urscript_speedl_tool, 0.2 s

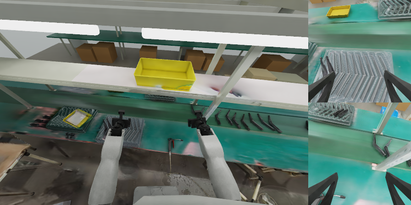R 360 727 450, 10 61 78, 99 -17 1, 89. L -239 720 439, -10 61 79, 99 14 1, 89. Base. Camera 1028, 2 75 66, 100 -2 0

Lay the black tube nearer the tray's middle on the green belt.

speedl(in_tool([0.000, 0.000, 0.000, -0.01, 0.02, 0.00]), a=5) # right
rq_move(3) # right
speedl(in_tool([-0.004, 0.000, 0.002, 0.00, 0.00, 0.00]), a=5) # left
rq_move(3) # left
set_base([0.001, 0.003, 0.00])
